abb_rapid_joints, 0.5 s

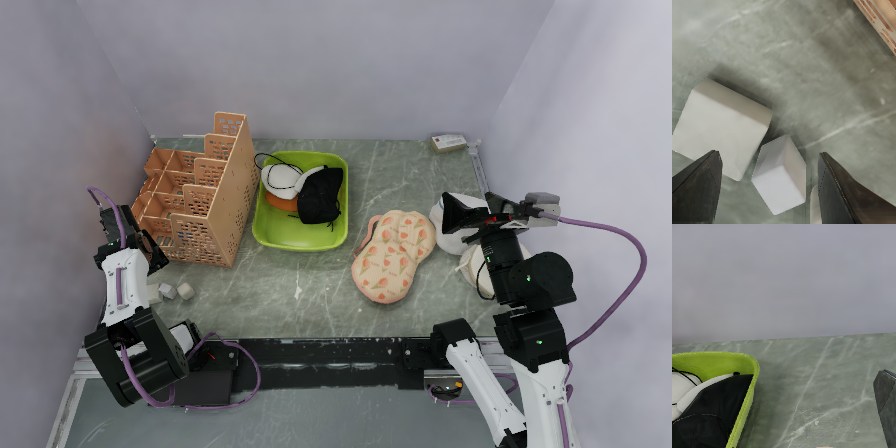R joints 14 23 55 -21 6 10, 191 -270 430, 97 13 20, 18 -96 -20, 90. L joints 28 63 40 -38 -9 -10, 197 434 95, 34 37 -86, 66 -75 -6, 43. Camera -188 1 957, 52 -4 -85, -2 -100 4
T_ROB_R: MoveAbsJ [14.2,22.9,55.3,-21.4,5.5,10.4], vmax, fine, tool0;
T_ROB_R: g_MoveTo 90.0;
T_ROB_L: MoveAbsJ [27.6,63.0,39.9,-38.3,-9.2,-9.9], vmax, fine, tool0;
T_ROB_L: g_MoveTo 42.6;

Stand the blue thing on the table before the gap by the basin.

T_ROB_L: MoveAbsJ [33.9,64.9,52.2,-41.0,11.0,18.8], vmax, fine, tool0;
T_ROB_L: g_MoveTo 43.4;
